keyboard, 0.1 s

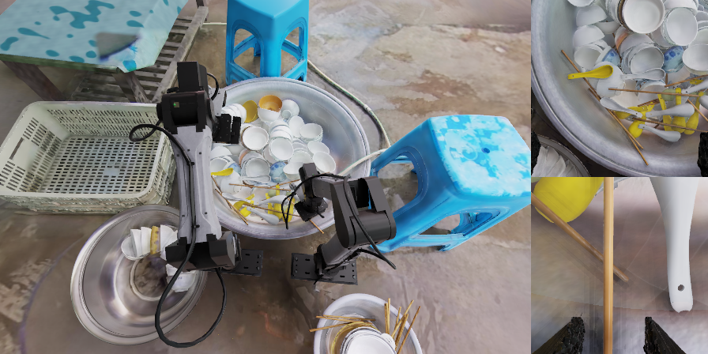R 174 884 294, 5 100 -4, 87 -3 48, 37. L -120 533 403, 5 88 48, 100 -2 -8, 94. Camera 1101, 1 89 45, 100 -2 0

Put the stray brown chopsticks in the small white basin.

R> f4
